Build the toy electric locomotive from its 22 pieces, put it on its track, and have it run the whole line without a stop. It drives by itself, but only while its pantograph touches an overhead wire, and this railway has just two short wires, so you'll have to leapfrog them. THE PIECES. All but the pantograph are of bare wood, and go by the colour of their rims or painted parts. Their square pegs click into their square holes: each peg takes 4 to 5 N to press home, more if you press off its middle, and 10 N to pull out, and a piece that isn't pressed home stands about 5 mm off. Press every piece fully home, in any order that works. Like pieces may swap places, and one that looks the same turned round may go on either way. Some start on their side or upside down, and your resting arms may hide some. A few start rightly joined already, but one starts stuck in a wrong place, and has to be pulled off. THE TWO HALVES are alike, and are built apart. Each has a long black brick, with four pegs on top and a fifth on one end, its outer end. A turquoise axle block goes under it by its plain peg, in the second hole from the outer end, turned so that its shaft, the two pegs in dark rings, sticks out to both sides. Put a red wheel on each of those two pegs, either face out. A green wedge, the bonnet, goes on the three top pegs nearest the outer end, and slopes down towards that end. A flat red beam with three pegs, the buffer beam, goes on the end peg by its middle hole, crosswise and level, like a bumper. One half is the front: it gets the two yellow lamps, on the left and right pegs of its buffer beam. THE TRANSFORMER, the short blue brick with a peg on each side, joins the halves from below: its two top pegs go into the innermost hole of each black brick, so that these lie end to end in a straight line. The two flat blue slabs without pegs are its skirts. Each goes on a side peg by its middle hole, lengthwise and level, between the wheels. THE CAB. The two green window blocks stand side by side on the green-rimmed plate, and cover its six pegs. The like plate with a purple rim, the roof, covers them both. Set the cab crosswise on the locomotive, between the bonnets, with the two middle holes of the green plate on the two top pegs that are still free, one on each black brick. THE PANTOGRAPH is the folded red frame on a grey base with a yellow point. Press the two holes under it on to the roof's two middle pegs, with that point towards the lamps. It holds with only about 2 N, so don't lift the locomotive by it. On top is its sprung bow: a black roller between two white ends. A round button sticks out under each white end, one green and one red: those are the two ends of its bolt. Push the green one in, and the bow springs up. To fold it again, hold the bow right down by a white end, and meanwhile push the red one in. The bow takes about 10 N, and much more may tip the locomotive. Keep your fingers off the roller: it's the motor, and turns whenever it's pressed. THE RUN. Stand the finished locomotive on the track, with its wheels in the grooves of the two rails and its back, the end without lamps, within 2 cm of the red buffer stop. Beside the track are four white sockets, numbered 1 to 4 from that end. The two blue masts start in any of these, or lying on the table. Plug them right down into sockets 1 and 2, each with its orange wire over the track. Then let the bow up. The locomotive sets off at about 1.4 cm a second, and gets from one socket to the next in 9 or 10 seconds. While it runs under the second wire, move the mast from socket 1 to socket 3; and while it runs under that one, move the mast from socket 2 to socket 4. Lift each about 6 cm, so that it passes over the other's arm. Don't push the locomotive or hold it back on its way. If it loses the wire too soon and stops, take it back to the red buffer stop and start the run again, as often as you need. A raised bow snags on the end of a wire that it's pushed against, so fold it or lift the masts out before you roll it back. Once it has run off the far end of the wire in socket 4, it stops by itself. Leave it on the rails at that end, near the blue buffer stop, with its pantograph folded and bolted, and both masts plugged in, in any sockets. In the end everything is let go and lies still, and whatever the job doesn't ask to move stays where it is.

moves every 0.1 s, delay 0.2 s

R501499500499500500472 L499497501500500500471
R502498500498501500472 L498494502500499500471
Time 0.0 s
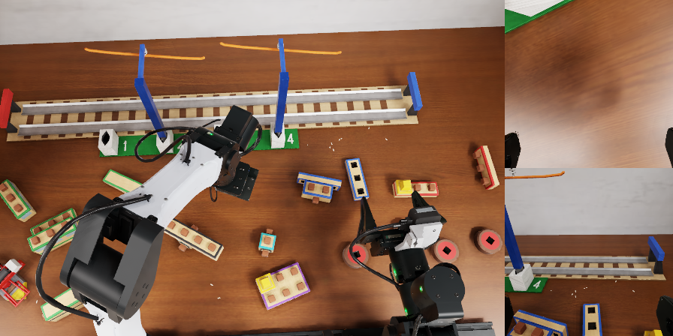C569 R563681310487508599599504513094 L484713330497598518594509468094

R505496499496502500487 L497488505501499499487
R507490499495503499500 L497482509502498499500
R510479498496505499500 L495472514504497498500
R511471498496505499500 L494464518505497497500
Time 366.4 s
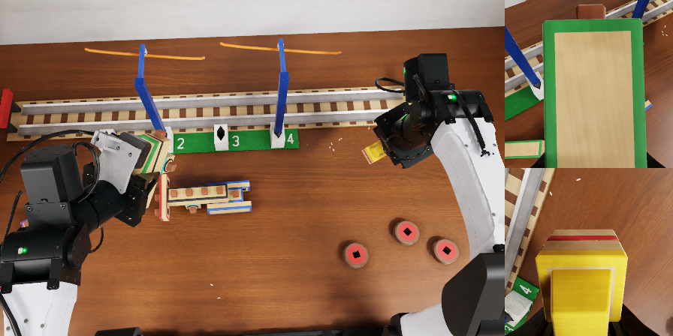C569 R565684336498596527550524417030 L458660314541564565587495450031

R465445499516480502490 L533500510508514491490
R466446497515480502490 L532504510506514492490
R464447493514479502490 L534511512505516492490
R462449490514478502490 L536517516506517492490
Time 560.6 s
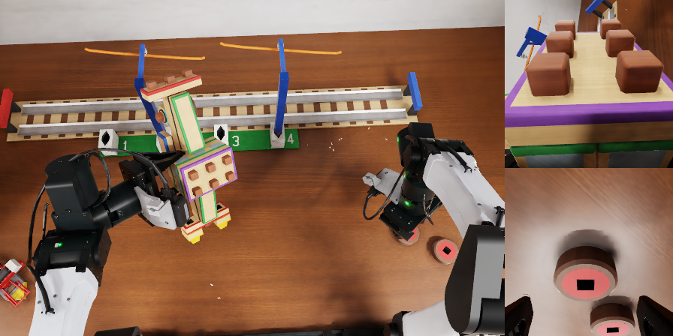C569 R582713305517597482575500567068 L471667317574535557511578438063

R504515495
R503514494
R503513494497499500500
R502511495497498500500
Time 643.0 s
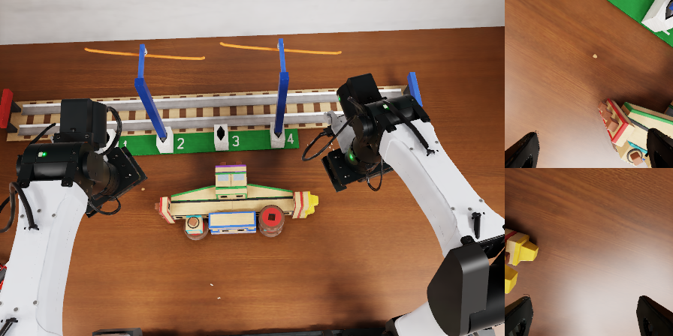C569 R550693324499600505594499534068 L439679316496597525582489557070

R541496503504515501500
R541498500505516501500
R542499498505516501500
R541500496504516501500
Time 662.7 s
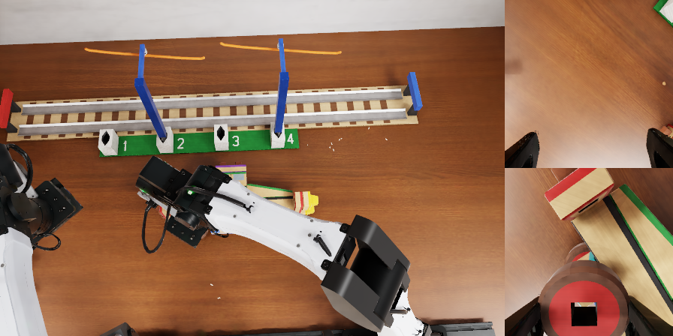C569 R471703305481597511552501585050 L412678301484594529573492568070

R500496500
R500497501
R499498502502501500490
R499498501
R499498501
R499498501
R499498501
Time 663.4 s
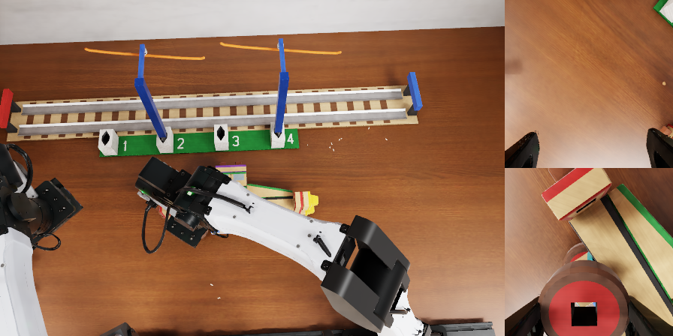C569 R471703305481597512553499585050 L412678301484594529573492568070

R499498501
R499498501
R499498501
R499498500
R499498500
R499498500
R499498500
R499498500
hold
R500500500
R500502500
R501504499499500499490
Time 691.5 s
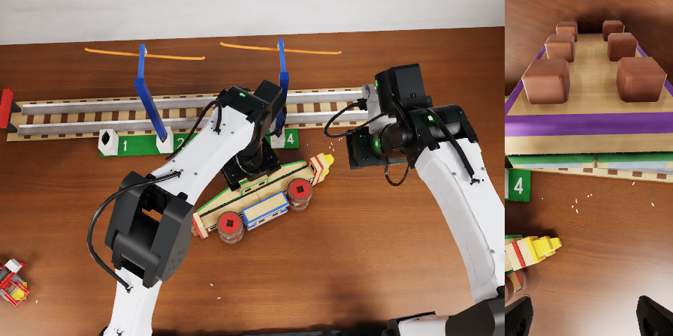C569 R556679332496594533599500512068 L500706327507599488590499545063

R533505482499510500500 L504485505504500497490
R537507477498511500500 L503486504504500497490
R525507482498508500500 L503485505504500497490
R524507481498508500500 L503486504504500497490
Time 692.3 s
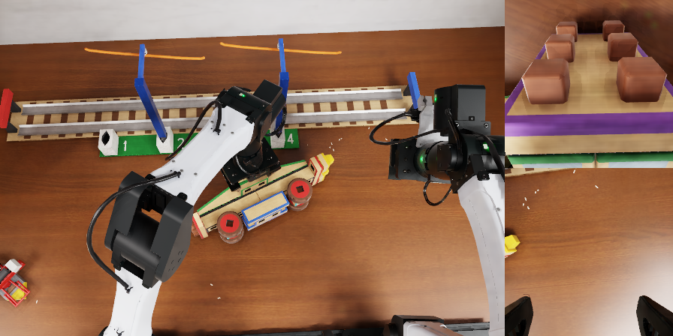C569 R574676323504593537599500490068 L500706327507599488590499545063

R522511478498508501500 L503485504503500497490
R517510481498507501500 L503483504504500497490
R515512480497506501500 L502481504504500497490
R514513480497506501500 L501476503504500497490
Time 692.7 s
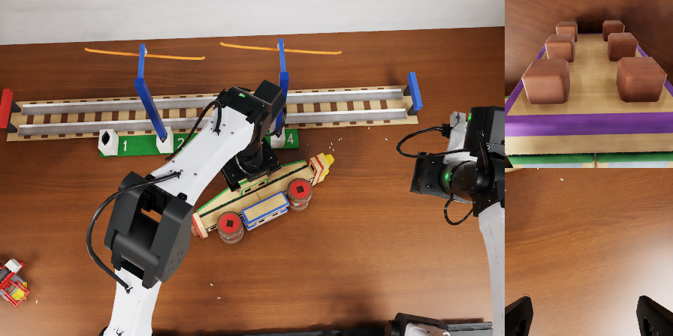C569 R583676316509592539597500478068 L500706327507599488590499545063

R511512483498505501500 L500471502504500497490
R505512488497502501500 L501463503504500498490
R502511493497500501500 L502456506504500498490
R500511495496499501500 L504452510506500497490
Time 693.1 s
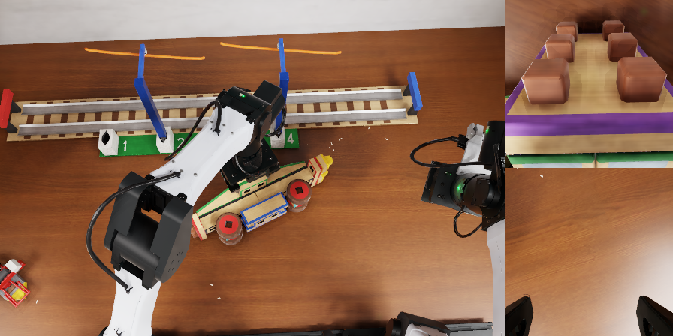C569 R588676311512591539595500470068 L499706326506599486589501545063

R500511496496499502500 L507456513509500496490
R499511496496499502500 L506463511508500496490
R499511496496499502500 L505469508506500496490
R499511496496499501500 L504470507508500496490
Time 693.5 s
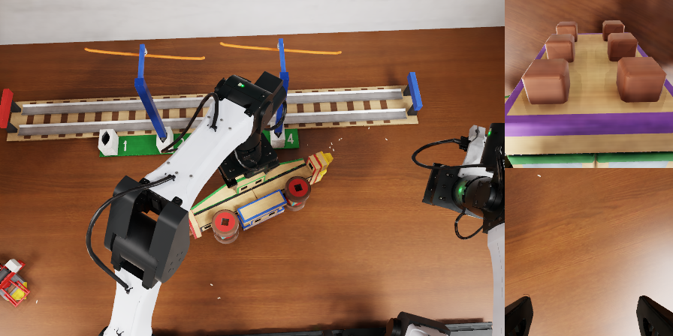C569 R588676311513591540595500470068 L498698325503599485590504544063

R499511496496499501500 L503471507510501496490
R499511496496499501500 L501470505511501497490
R499511496496499501500 L500469504510501496490
R499511496496499501500 L498470501510501496490
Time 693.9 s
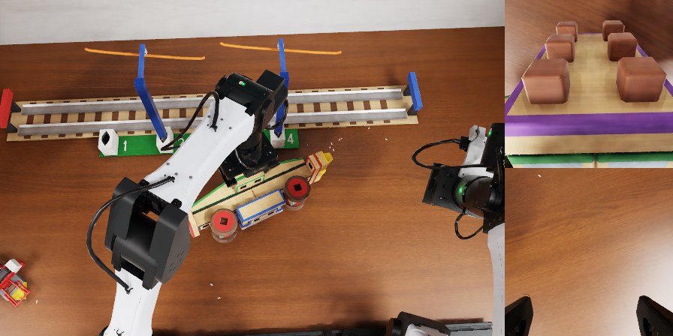C569 R588676311513591540595500470068 L498697325501599487590505544063

R499510496497500501500 L498472501510501497490
R500507498 L499474501508501497490
R500504499 L501475503507501496490
R500503500 L502477504507500496490
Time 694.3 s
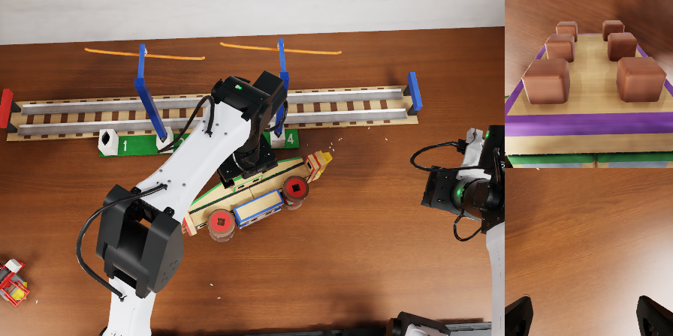C569 R588678310512592538596500471068 L497694325501600491590503543063

R500503500 L502477504506500496490
R500503500 L502477504506500496490
R500503500 L503476505507500495490
R500503500 L503476505507500495490
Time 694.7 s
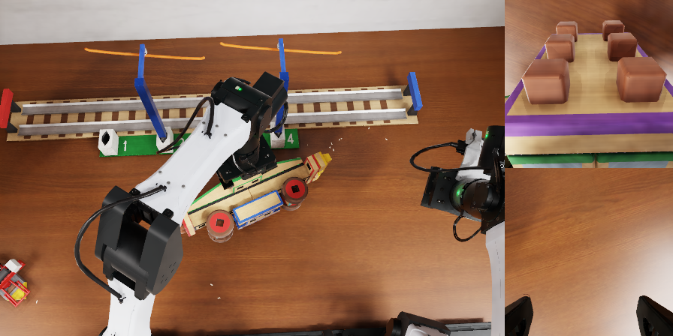C569 R588678310512592537596500471068 L496694324500600491590504543063

R500502500 L502476504506500496490
L502476504506500496490
L503477505507500495490
L503476506507500495490
L503476504506500496490
L503476505506500496490
L503476506507500495490
L500500500500500500490
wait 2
L502495503
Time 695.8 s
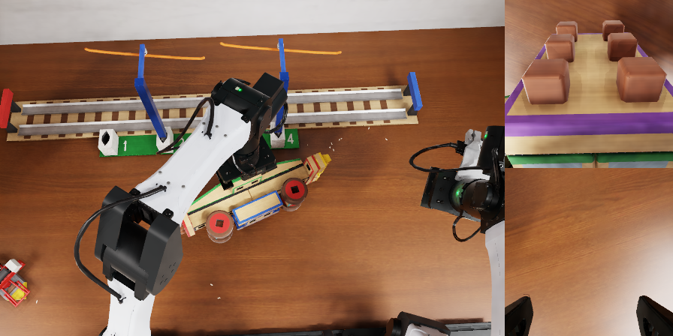C569 R588679310512592537596500471068 L496695324500600491590504543063

L503494504
L503494504
L501493504503500499490
L499491504504500499490
L496488504506501499490
L493485503507502500490
L488478502510503500490
L485469503514503500490
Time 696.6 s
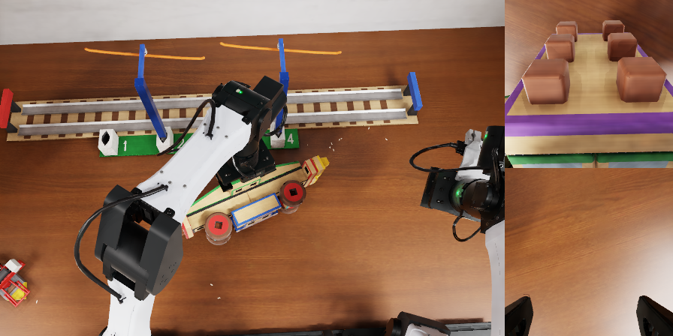C569 R588679310512592537596500471068 L495697323498600491590506543063

L478461503519504500490
L471458503521505501490
L464459503522506502490
L458462505522506502490
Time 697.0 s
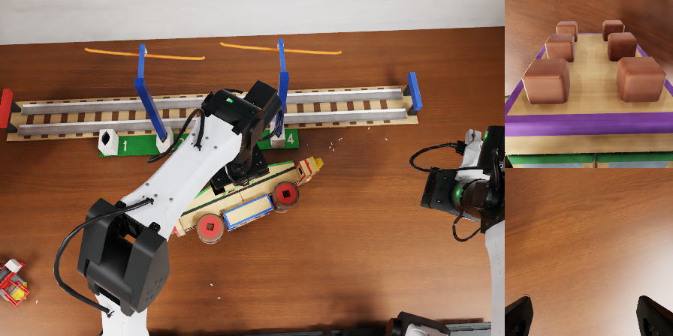C569 R588679310512592537596500471068 L491693322497600501591503541063

L462469507518504503490
L460471506517504504490
L459473505519505503490
L462475504517504503490
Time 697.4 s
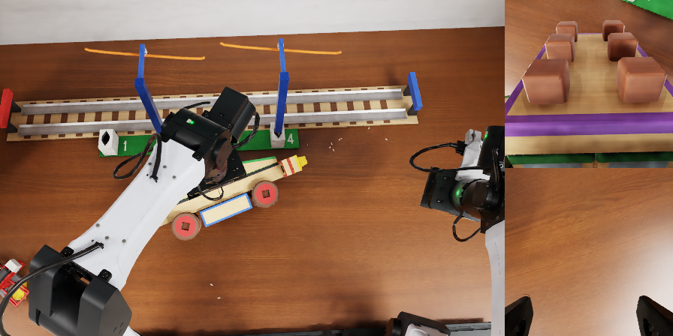C569 R588679310512592537596500471068 L481685321497598518593496537063

L462474501517504504490
L466477501516504504490
L468480500514504504490
L475481502512503504490
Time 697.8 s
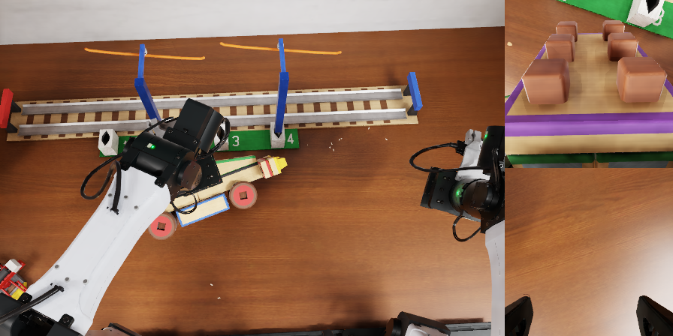C569 R588679310512592537596500471068 L471681320497595531594492534063

L480483503511502504490
L482484503511502503490
L481485502510501503490
L482484503510501503490
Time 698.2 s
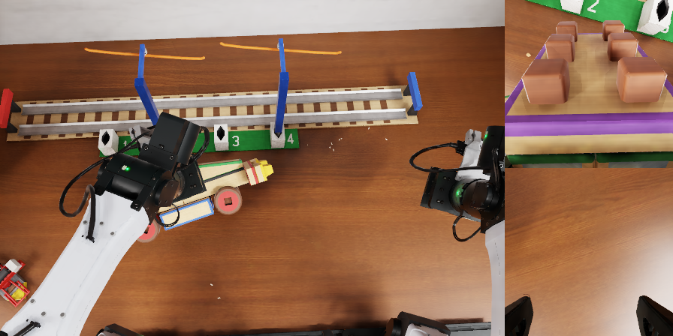C569 R588679310512592537596500471068 L465680317496593538595492530063

L485484505510501503490
L487484504509501503490
L487485503509501502490
L486486503509500502490
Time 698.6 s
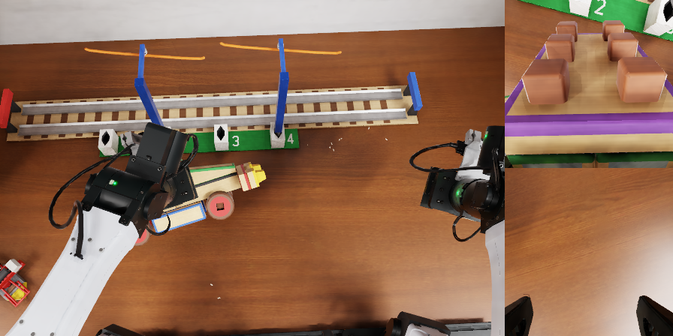C569 R588679310512592537596500471068 L462680316496591541596491528063

L488486505508500502490
L492486507507500502490
L493486508507500501490
L494485508507499501490
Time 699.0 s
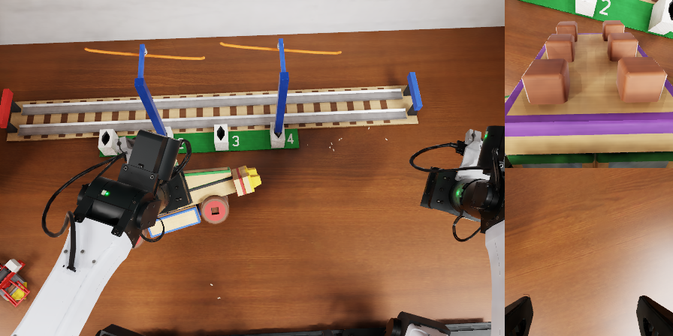C569 R588679310512592537596500471068 L459680314496591542596492527063

L494485508507499501490
L494485508507499501490
L494485508507499501490
L494485508507499501490
L494485508507499501490
L494485508507499501490
L495486508506499501490
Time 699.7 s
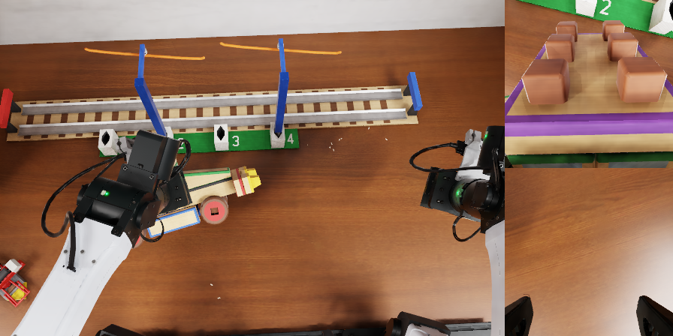C569 R588679310512592537596500471068 L459680314496590543596492527063

L496489506505499501490
L498492505503500501490
L499493505
L499493505
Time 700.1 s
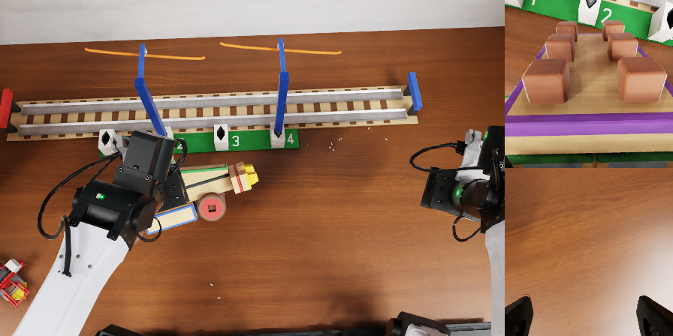C569 R588679310512592537596500470068 L458679315495589545596492527063

L499493504
L499493504
L499493505
L499493505
L499493505
L500493505
L500493504
L500493504
L497493505503499499490
L495494506504500498490
L490495508505500497490
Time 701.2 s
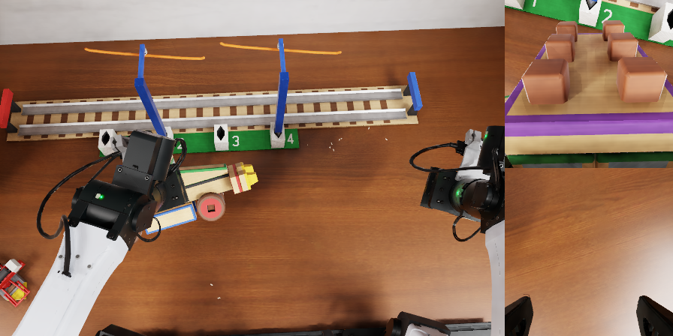C569 R588679310512592537596500470068 L458678315495589546596492527063

L487498506505501496490
L482503504505503495490
L478505503506505495490
L473503503509507496490
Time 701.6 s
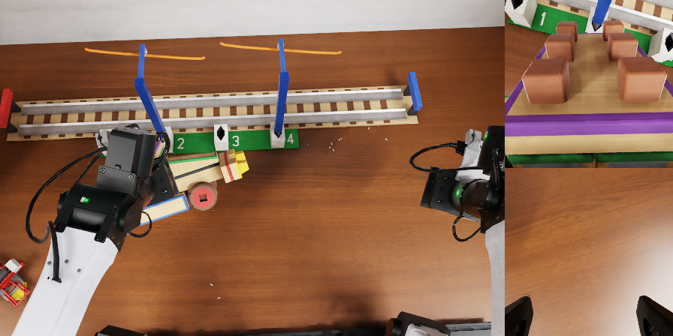C569 R588679310512592537596500470068 L453676318495585552595487529063

L470501503512508497490
L479500502511509497490
L480499503512510499490
L479497505514512500490
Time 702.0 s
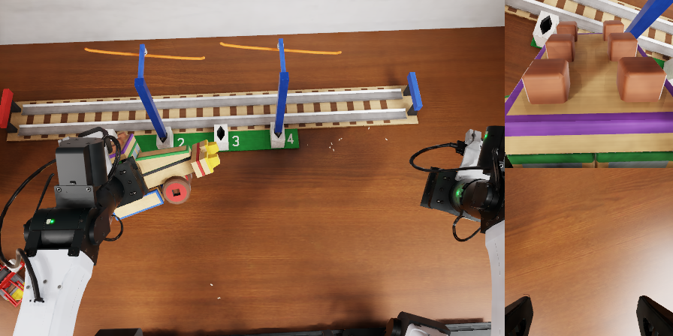C569 R588679310512592537596500470068 L439677320495578562594482529063

L481496505514511501490
L480493507515512503490
L481491512516513503490
L485491512515512502490
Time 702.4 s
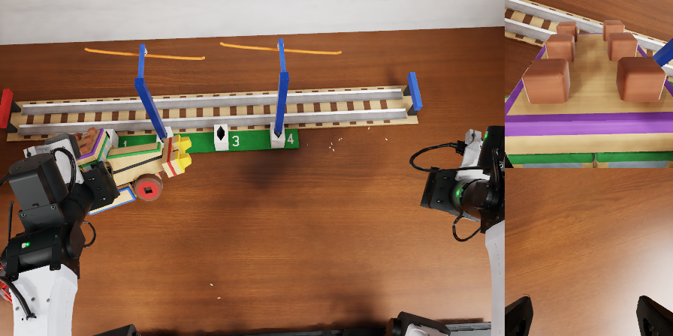C569 R588679310512592537596500470068 L427676321493568573595482525063

L485491514514512503490
L484494516514513503490
L484497517513513502490
L483497516513512503490
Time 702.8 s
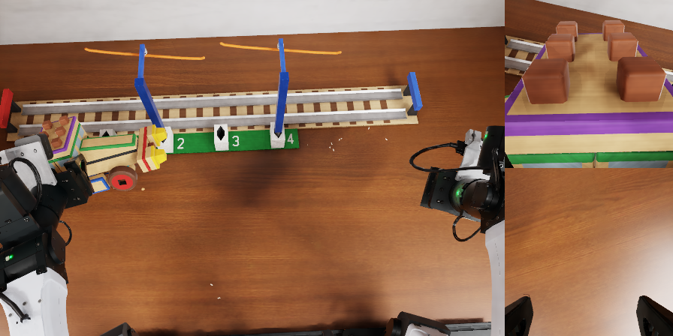C569 R588679310512592537596500470068 L415672324490553584597486520063

L482497516513513504490
L485497515512513503490
L484501518511512503490
L485504520510511502490
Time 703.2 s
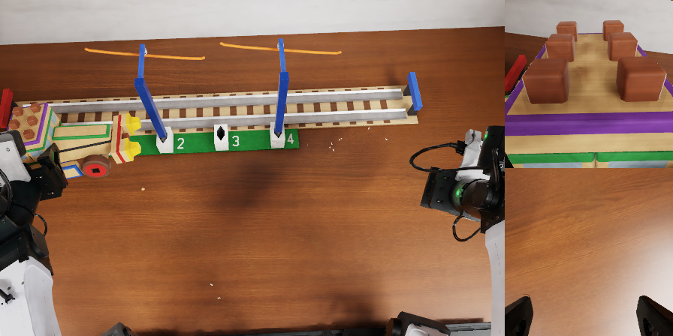C569 R588679310512592537596500470068 L403670329488539591598492516063

L487505520509511502490
L490506518507510501490
L494502518507509501490
L497498517507509501490
